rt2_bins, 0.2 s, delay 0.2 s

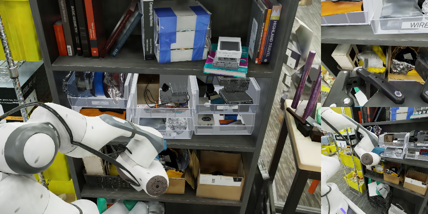R 477 -72 432, 84 30 -46, 26 -95 -14, 87. Camera -408 -273 1285, 82 12 -56, 15 -99 0

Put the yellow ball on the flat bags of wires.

0 128 138 110 129 131 131 0
